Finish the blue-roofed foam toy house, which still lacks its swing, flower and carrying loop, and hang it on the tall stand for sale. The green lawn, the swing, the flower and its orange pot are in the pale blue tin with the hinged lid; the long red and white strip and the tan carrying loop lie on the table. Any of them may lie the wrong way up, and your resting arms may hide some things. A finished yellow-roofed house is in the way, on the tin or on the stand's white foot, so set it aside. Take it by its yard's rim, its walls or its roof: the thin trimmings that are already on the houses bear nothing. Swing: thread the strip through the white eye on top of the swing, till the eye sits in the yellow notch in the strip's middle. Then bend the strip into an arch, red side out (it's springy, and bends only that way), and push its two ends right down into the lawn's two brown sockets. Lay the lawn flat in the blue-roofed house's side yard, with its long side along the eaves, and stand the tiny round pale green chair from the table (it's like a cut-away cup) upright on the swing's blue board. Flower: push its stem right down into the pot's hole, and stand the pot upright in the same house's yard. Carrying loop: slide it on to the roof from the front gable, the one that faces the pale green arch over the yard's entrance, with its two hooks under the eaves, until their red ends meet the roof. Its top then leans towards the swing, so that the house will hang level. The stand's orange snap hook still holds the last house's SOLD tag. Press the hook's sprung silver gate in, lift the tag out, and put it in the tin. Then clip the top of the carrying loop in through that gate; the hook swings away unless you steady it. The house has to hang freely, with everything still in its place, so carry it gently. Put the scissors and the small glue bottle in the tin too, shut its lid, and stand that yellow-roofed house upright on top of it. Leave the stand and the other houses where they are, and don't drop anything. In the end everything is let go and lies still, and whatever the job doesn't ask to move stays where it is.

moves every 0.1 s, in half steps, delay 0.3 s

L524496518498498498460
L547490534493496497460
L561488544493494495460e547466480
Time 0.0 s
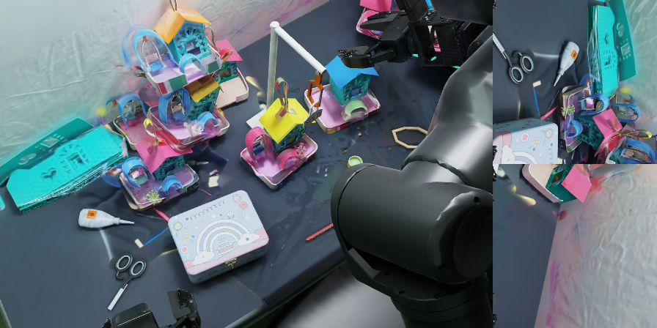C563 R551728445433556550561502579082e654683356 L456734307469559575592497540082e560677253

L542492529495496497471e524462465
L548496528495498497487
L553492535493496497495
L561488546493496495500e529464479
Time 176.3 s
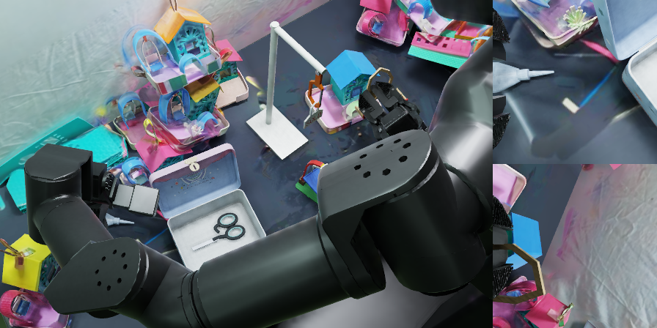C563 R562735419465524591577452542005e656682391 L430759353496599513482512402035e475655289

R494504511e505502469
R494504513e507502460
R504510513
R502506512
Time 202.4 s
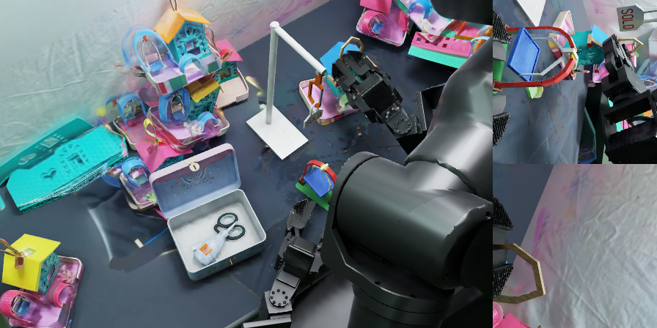C563 R552737439458521588575452547006e655685381 L540755359541524588591500458035e530679253

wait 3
R500502502500502498496
R499502504502504498496
R499500506502508500496
R499500508502510500496
R500500510500510500496
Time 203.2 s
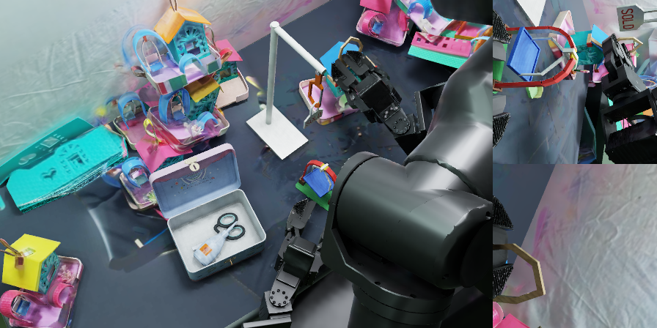C563 R551737439460521589575452546006e654685380 L540755359541524588591500458035e530679253

R500500512500510500496
R498500511500506500496
R497500509
R499500506
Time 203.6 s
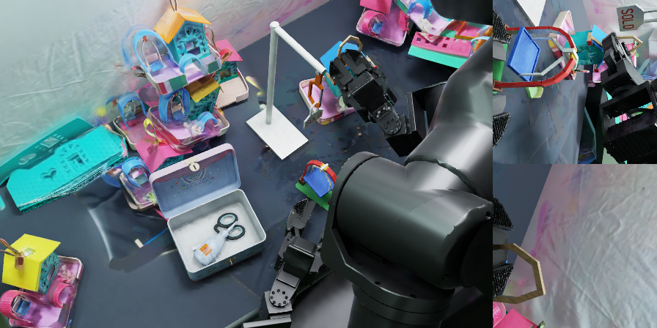C563 R551737440465521591577452541005e651687378 L540755359541524588591500458035e530679253

hold
hold
hold
R502496502
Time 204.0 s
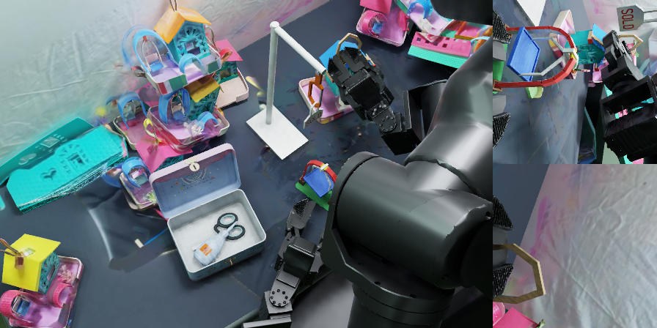C563 R551737442466521592578452540006e650687378 L540755359541524588591500458035e530679253

R500490502
R500482502
R502480500
R502478498
R502478498
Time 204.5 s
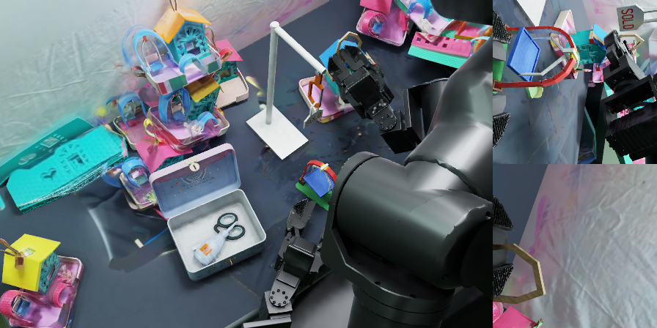C563 R550736442467521592578451540005e650687378 L540755359541524588591500458035e530679253

R502484500
R504494499
hold
hold
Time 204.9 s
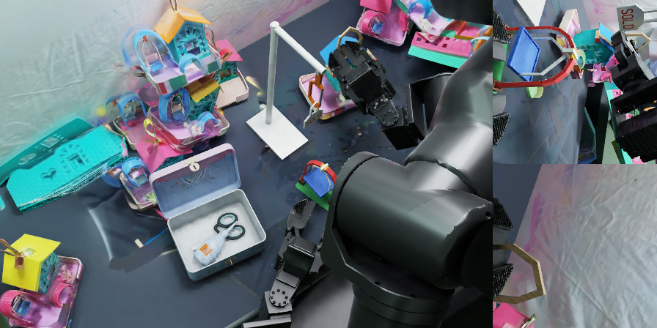C563 R550732442466521592578452540005e651687379 L540755359541524588591500458035e530679253

hold
hold
hold
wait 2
R502496498 L503492504495510507489
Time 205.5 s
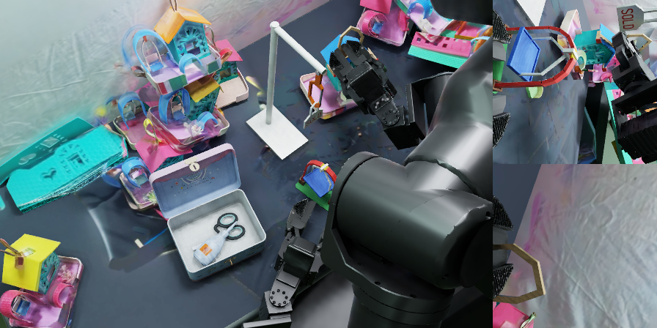C563 R551732442467521592578451540005e652686379 L540755359541524588591500458035e530679253

R505496495 L507484505490518512489
R512496490500496500496 L505476507488522514491
R518498485500494498496 L507478505488524514500
R522498478500492498496 L507476505488526514500
R526496473500492500496 L505476505488524514500
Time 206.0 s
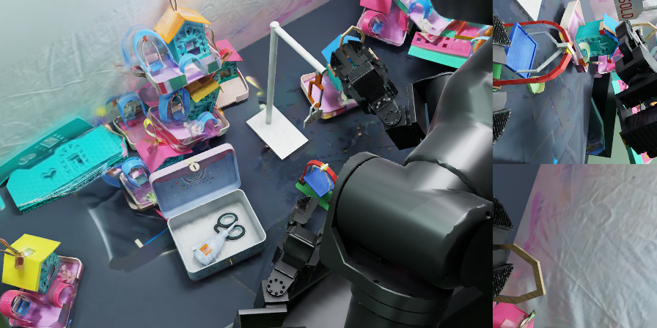C563 R552731441466521592578452540005e653686379 L541754359547530583587503450027e527677250

R533498468500492500496 L505484505494514509500
R537498465500490500496 L502492502498506502500
R540500462500488500496
R542500462500488500496
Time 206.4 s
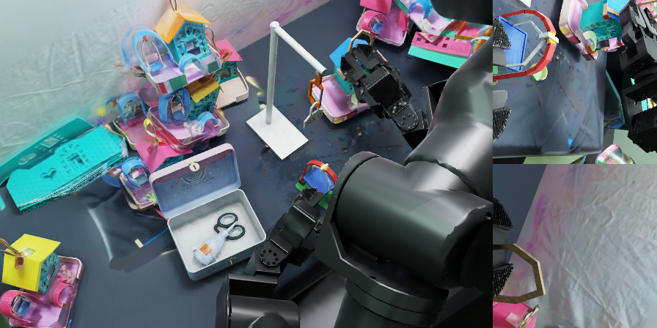C563 R557731437462521590576451543005e660682379 L542750360555542572578506437025e520673248

R544502460500488498496
R543502458500488498496
R545502458500488500496
R545502458498488500496
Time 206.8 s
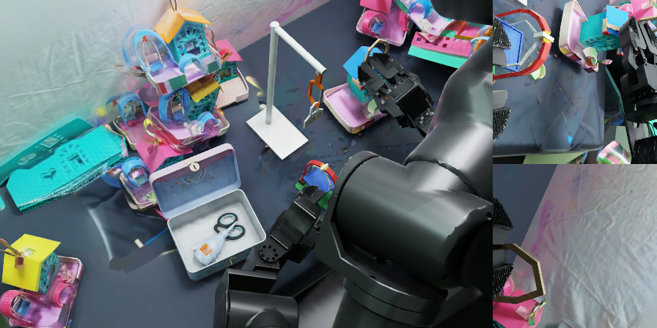C563 R565730430455520587572451549005e669675381 L542749360556542571577506436024e519673248

R546508459498488498496
R546508459500488498496e531466501
R542510462500488498496e524470498
R541514466500490498496
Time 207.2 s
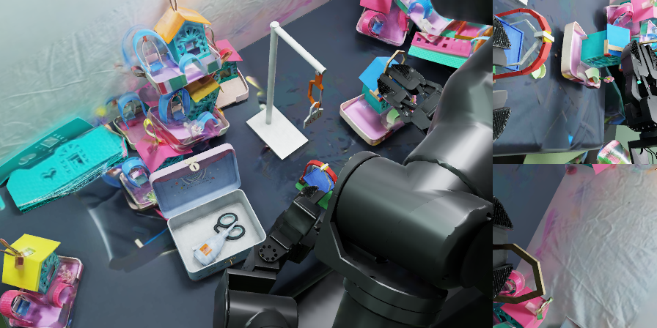C563 R575730422447521582568452556005e677667383 L543749360556542571577506436024e519673248

R525510481
R521510482500496498496
R521508482500494500496
R521512482
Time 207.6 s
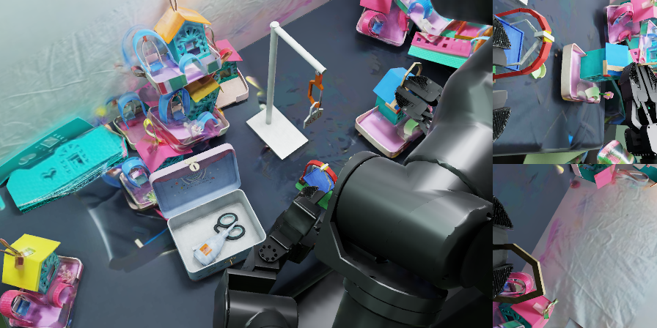C563 R581731416442520579564451559005e681662384 L543749360556542571577506436024e519673248

R518512485500496498496
R512510488
R512510490500496498496
R508508490
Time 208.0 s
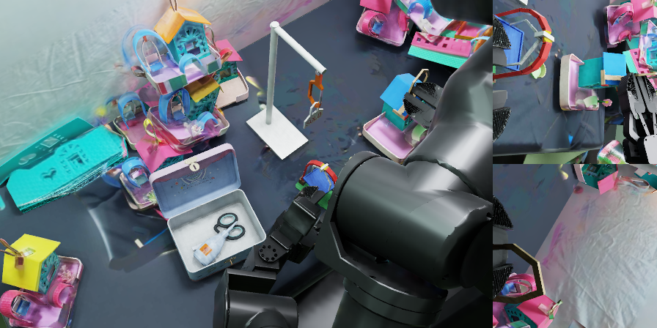C563 R585733413440520577562451561005e682661385 L543749360556542571577506436024e519673248

R507506493
R505506495
R505510495
R505512495500498500496
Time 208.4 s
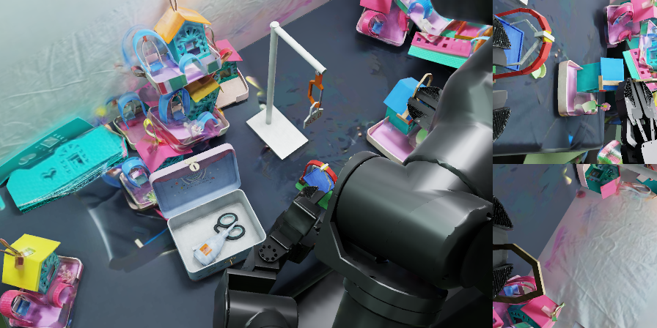C563 R587734412439521576561451563005e682660385 L543749360556542571577506436024e519673248

R501508496
R500504498
hold
hold
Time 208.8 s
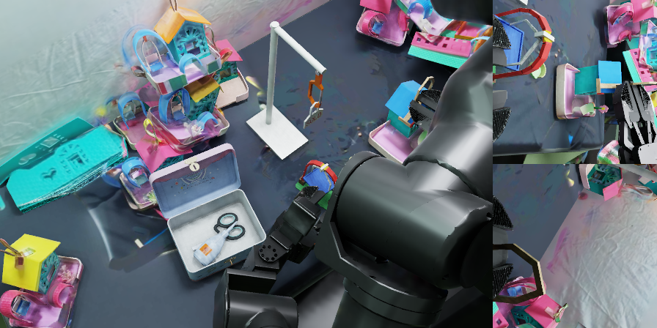C563 R588736411438521576560451563005e682660385 L543749360556542571577506436024e519673248

hold
R498504500
R498508500
R498510500
R498510500
R498508500
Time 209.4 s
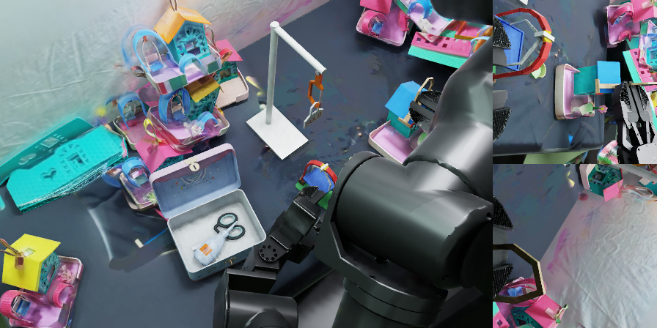C563 R588736411438521576560451563005e682661384 L543749360556542571577506436024e519673248

R498510500
R498508500
R500500500
R500500500
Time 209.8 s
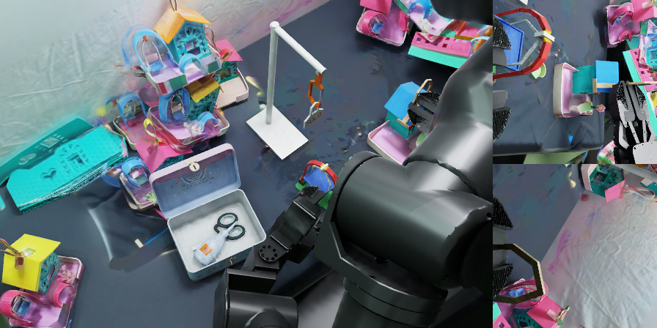C563 R587738411438521576560451563005e681662384 L543749360556542571577506436024e519673248

hold
hold
hold
R502502500500500500514 L510506510500500500494
